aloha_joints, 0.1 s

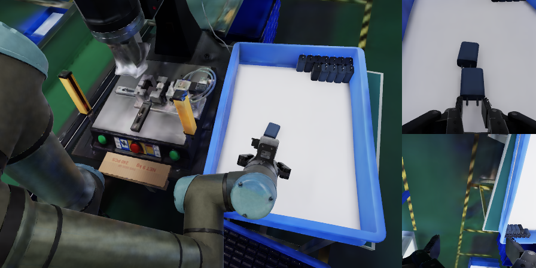R joints 46 -127 110 -95 -70 -41, 375 -437 422, 49 0 -87, -3 100 -1, 87. L joints 14 -73 132 -162 -55 113, 393 -3 43, 61 -4 -79, -7 -100 0, 28. Camera 76 -3 740, 44 26 -86, 28 -95 -14
[0.242, -1.272, 2.300, -2.826, -0.954, 1.969, 0.32, 0.797, -2.221, 1.924, -1.667, -1.227, -0.717, 1.00]

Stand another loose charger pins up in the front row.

[0.245, -1.261, 2.298, -2.838, -0.955, 1.971, 0.32, 0.797, -2.221, 1.924, -1.667, -1.227, -0.717, 1.00]
